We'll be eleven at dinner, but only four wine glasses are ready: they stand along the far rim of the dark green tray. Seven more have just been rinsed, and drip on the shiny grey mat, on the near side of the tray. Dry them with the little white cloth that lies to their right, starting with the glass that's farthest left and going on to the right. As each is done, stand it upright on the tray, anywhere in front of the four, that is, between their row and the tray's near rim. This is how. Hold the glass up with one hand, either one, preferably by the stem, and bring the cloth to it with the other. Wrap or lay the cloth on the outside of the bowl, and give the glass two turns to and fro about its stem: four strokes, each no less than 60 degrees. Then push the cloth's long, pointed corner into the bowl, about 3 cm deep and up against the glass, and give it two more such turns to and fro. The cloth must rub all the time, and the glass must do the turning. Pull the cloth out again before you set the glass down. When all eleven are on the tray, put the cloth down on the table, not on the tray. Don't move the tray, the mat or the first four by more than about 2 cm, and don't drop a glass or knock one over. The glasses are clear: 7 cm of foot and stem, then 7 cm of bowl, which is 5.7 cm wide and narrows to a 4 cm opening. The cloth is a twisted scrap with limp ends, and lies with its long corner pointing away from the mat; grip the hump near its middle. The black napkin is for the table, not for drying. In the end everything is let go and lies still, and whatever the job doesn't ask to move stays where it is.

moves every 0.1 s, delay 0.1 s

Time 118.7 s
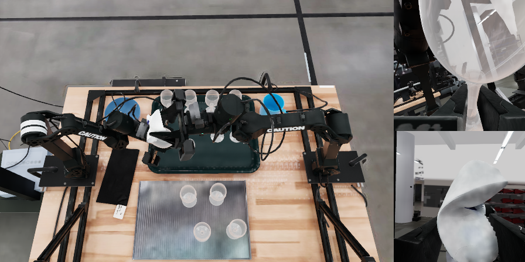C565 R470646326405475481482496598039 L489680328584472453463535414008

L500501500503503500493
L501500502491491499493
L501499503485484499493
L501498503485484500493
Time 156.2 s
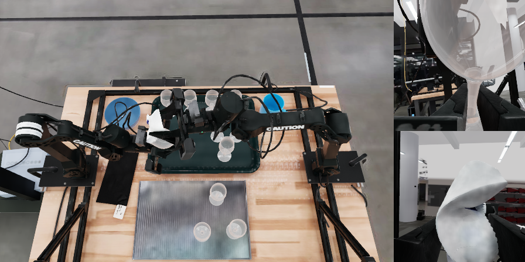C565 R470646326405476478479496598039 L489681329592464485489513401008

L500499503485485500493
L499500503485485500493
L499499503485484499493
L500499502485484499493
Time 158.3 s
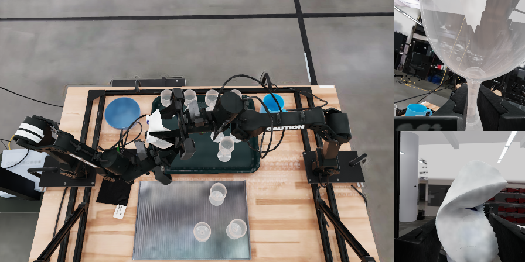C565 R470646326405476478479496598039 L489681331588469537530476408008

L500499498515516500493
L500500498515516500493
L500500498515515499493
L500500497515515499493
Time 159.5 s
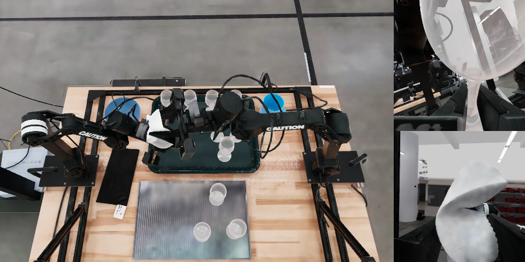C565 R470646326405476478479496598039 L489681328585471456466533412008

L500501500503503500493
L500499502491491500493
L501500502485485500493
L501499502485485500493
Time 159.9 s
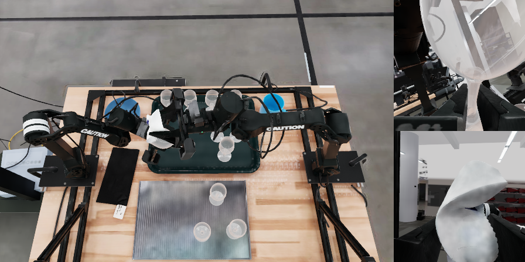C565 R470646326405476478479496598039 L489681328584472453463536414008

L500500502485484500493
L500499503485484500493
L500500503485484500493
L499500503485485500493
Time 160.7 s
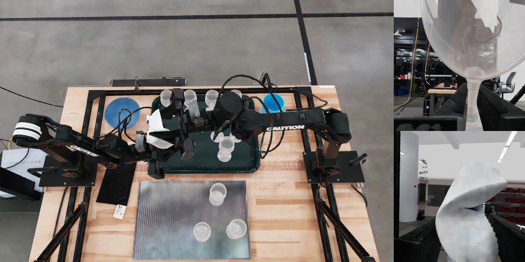C565 R470646326405476478479496598039 L489681330593464506505498400008

L499501504485484500493
L499501503486485500493
L499500503485484500493
L500501502485485500493
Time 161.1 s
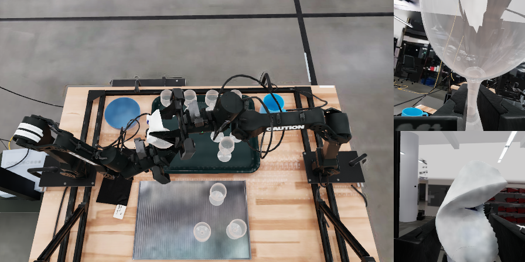C565 R470646326405476478479496598039 L489681331589467533527479406008

L499500503485484500493
L499501502485485501493
L499500502491490501493
L500500501497497500493
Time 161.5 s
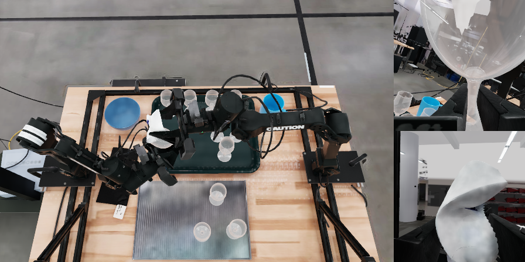C565 R470646326405476478479496598039 L488681331580475555544463418008

hold
hold
hold
hold
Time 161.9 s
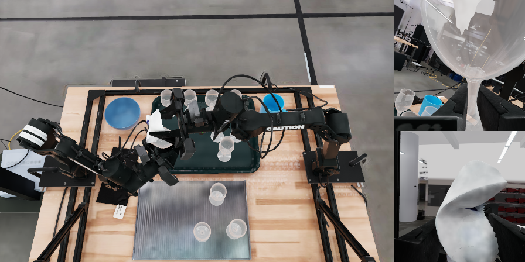C565 R470646326405476478479496598039 L488681332578476557546461421008

hold
R504478500
R507458500
R520448499
R530451499
R520472500
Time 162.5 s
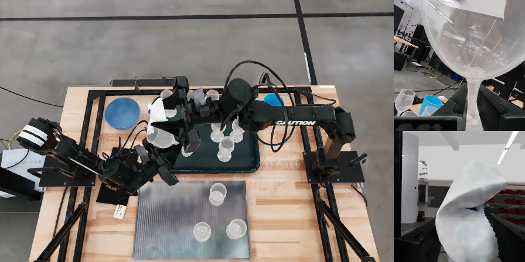C565 R475630326405476479479496598039 L488681332578476557546461421008

R507491499
R499502500
R499502500
hold
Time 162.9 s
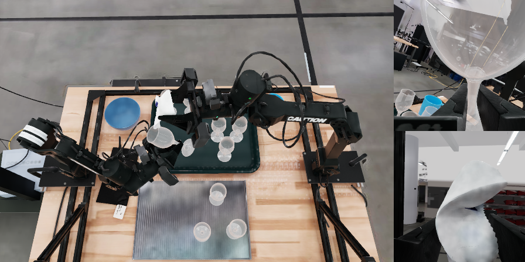C565 R478625326405476479479496598039 L488682332578476557546461421008

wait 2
L506506503501499502493
L520524512504498509493
L535549529507496519493
L542575546506495527493
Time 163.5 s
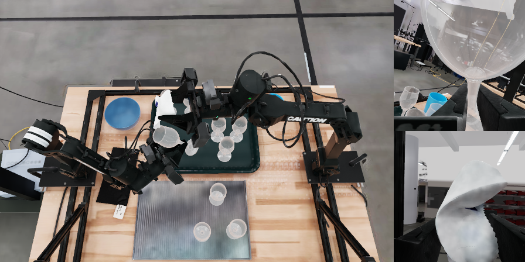C565 R478625326405476479479496598039 L493688335579481558551468420008

L537595560502495533493
L524606568497494534493
L507603568493493531493
L495587556492493525493
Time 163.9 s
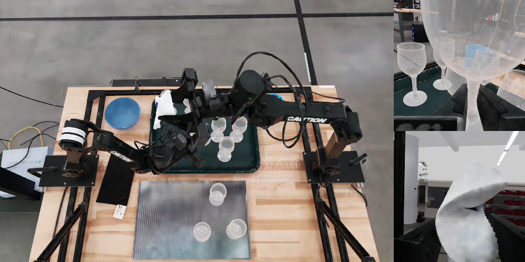C565 R478625326405476479479496598039 L504727360575517564566494425008

L492555535494495516493
L496522514497498506493
L500504503
L501499500
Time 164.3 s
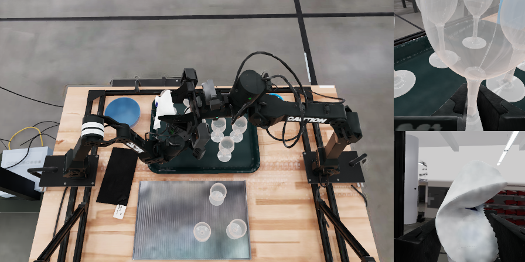C565 R478625326405476479479496598039 L501746372566535566570502429008

hold
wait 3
L500505499
L500509500
L500510500
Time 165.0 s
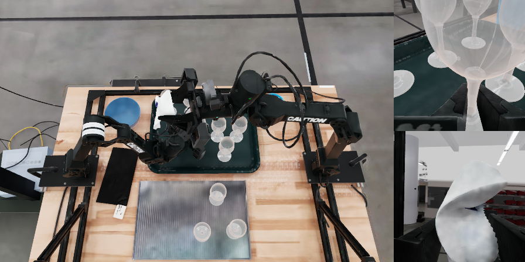C565 R478625326405476479479496598039 L501747372567535566570501429008

L501507500
L500505500
L500504500
L500502500500500500533
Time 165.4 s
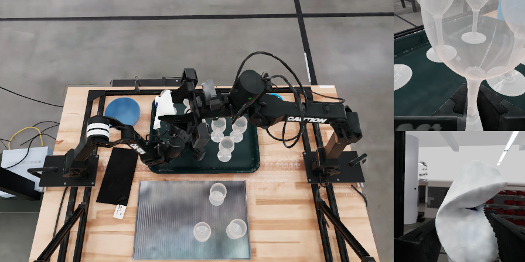C565 R478625326405476479479496598039 L501750372567535566570501429008

L500501500500500500533
L500501500500500500526
L500501500500500500507
hold
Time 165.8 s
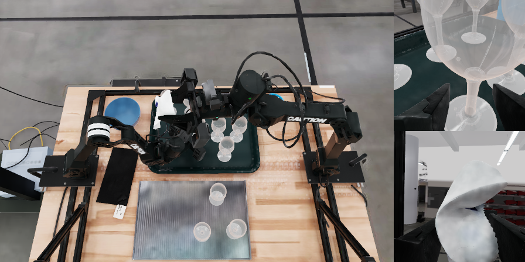C565 R478625326405476479479496598039 L501750372567534566570501429039

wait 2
L494495494
L488491489
L478482479
L471475472
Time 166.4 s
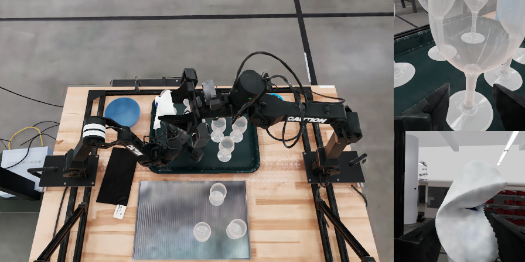C565 R478625326405476479479496598039 L499748370567535566570501429039

L476480476
L484488485
L494494494
L498498498
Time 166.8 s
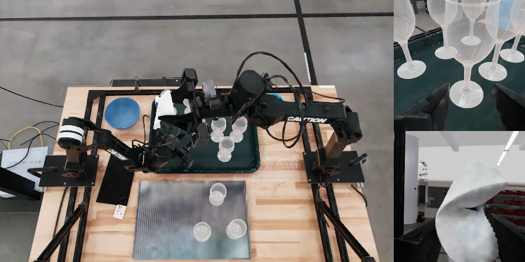C565 R478625326405476479479496598039 L490740360567534566570501429039

hold
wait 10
L502501495499502501500
L508504478499510502500
L516506456499521502500
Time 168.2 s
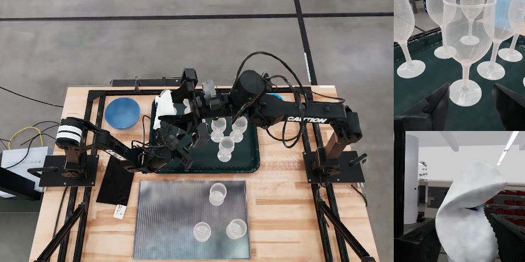C565 R478625326405476479479496598039 L491740359568535564569501427039

L519507435498530502500
L516507417499537502500
L509506405500542501500
L499505400501544500500
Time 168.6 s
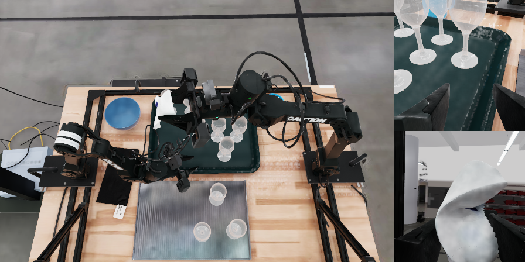C565 R478625326405476479479496598039 L498742331588538529532500405039

L489503400501544499500
L480500408501541498500
L475499422501535498500
L476499441500527498500
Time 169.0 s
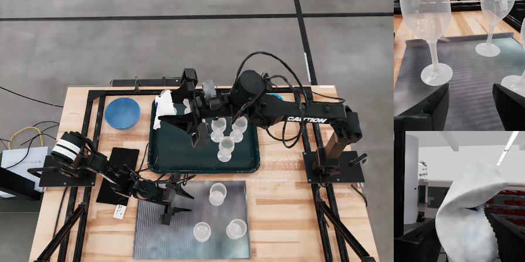C565 R478625326405476479479496598039 L494743293590536476474501403039

L483499465500516498500
L493500487500507499500
L498501498
hold
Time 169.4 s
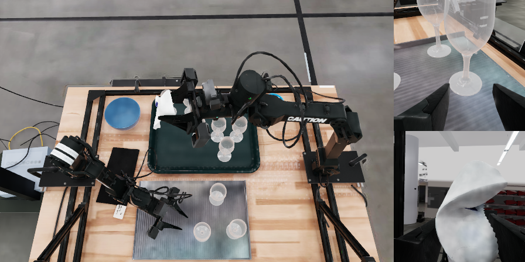C565 R478625326405476479479496598039 L489743280584535459455501410039

hold
hold
R501502500
R503505500
R507511500
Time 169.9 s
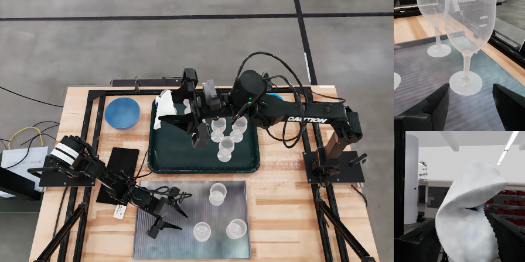C565 R478626326405476479479496598039 L489743280584535458455501411039

R511516500
R514521500
R518524500
R521529499
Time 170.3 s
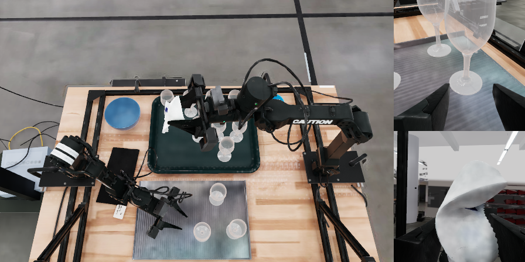C565 R483632326405476479479496598039 L489743280584535458455501411039

R524531499
R525532499
R526532499
R526531499
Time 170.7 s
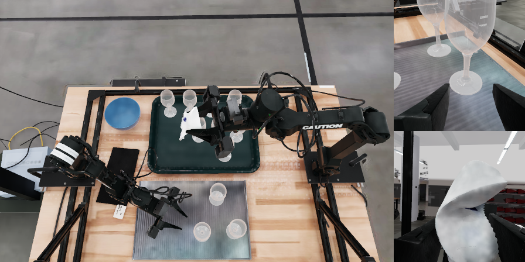C565 R493644326405475479479496598039 L489743280584535458455501411039

R524528499
R520525499
R516519499
R510511500
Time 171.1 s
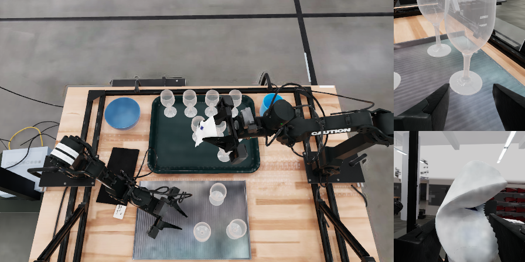C565 R502655326405475479479496598039 L489743280584535458455501411039

R504504500
hold
hold
hold
